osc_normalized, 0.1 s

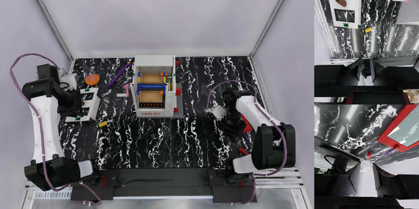R 163 -333 89, -16 -9 -98, 70 -71 -5, 38. L 210 344 245, 36 -9 -93, 2 -99 11, 26. Camera -183 11 959, 52 1 -86, 0 -100 -1

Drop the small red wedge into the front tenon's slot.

[-0.020, -0.014, -0.007, -0.011, 0.011, 0.040, 0.14, 0.000, 0.000, 0.000, 0.000, 0.000, 0.000, 0.41]
